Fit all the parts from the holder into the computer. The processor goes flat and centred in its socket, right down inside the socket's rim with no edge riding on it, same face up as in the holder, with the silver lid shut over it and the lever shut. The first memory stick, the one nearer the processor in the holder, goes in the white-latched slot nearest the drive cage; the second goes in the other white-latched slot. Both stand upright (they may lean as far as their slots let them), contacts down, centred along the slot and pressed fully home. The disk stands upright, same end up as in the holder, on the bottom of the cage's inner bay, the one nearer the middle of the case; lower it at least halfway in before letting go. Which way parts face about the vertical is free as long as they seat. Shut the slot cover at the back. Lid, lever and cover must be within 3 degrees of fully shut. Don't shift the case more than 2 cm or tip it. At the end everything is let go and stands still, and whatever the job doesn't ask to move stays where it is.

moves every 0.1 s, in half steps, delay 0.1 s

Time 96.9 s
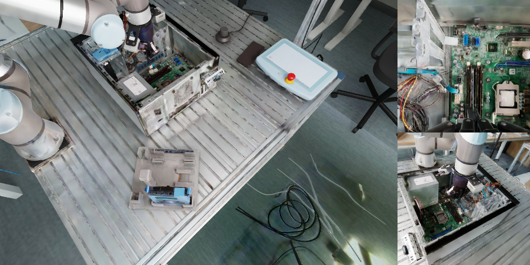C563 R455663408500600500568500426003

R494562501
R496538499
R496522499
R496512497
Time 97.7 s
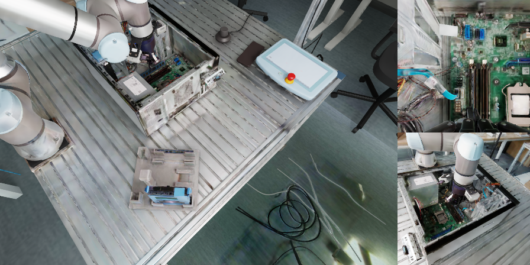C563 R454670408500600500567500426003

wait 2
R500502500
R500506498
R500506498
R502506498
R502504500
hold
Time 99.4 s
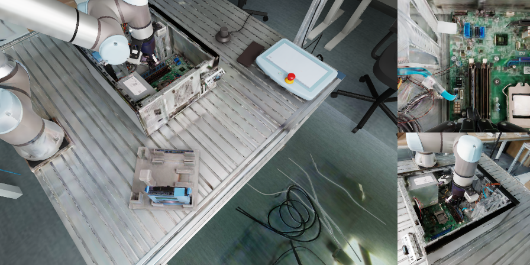C563 R454671407500600500567500426003

R500506500
R498508500
R498508500
R498508502
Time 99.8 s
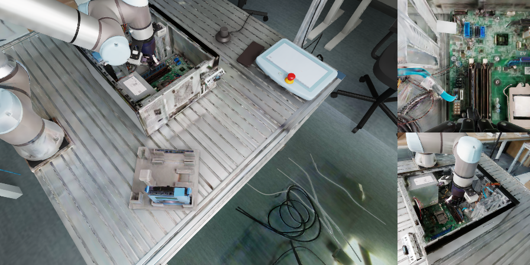C563 R454672407500600500567500426003

R498508502
R498508502
R498508502
R498508500
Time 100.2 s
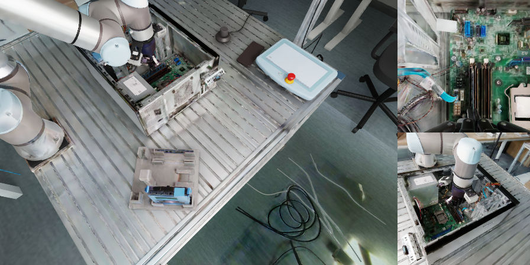C563 R454673407500600500568500426003

R498508500
R498506500
R498506500
R498506500
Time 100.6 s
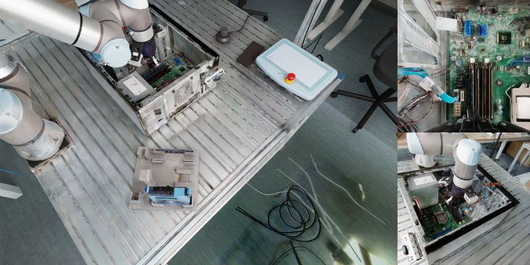C563 R454674407500600500568500426003

R500506500
R500506500
R500506500
R500500500
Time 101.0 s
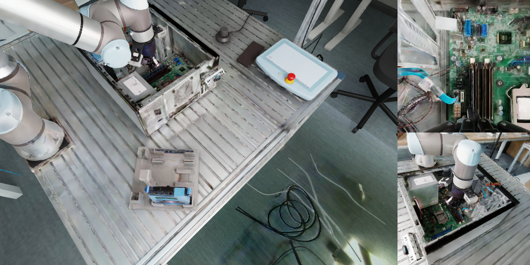C563 R454674408501600500568500426003

hold
R498498500
R498496500
R498496500
R498496500500500500514
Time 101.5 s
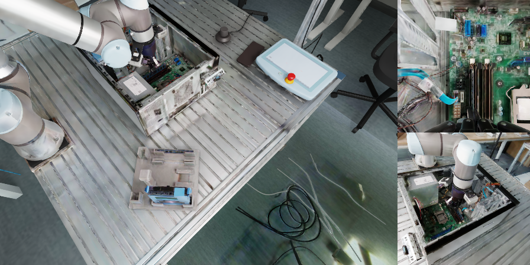C563 R454674408500600500568500426003

hold
hold
hold
R500498500500500500491
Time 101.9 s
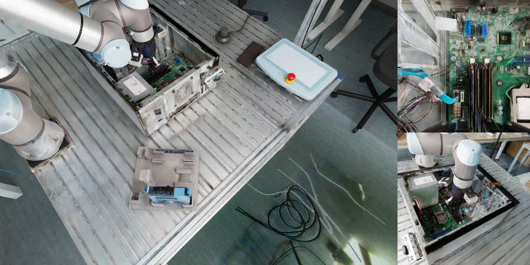C563 R454674407500600500568500426017

R500498500500500500489
R500500500500500500489
R500500500500500500489
hold
